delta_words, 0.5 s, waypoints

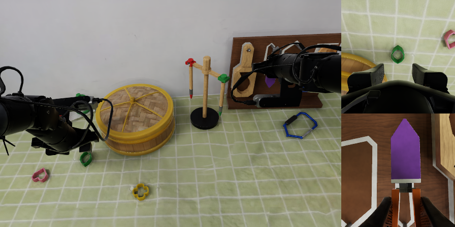R 245 365 534, 5 49 87, -100 1 5, 22. L -266 474 376, -3 93 36, -100 0 -8, 50. Camera 539, -5 70 71, 100 7 0

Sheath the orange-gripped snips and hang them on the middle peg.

R up 1 away 7 tipaway 0 close 11 L right 0
